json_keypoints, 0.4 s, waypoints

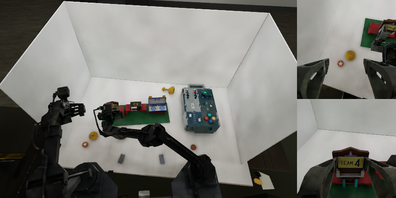R 434 192 135, 95 1 -31, 1 -100 0, 55. L 281 348 305, 37 9 -93, 20 -98 -1, 65. Camera -167 -8 1059, 57 -4 -82, -6 -100 1
{"right": {"points": [319.6, 191.6, 172.3, 433.5, 230.1, 135.3, 434.0, 154.7, 135.0]}, "left": {"points": [237.6, 337.5, 416.5, 289.7, 306.2, 304.6, 273.1, 389.7, 305.9]}}

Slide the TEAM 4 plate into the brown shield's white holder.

{"right": {"points": [318.3, 192.1, 169.3, 432.1, 210.7, 131.9, 432.5, 176.2, 132.0]}, "left": {"points": [237.7, 337.5, 416.3, 289.8, 306.3, 304.5, 273.1, 389.6, 305.7]}}
